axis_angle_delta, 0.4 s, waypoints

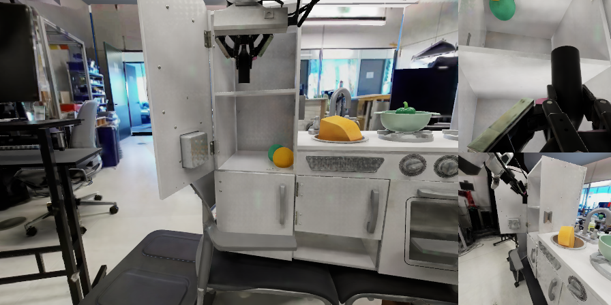R 816 160 225, 70 -25 -66, 34 94 0, 30. Camera 230 390 130, 93 -29 -23, -30 -95 -4

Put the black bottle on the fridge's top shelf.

position: 8.6 -1.6 -0.7; rotation: 0.09 -0.10 0.99 2.2; gripper: 0.0
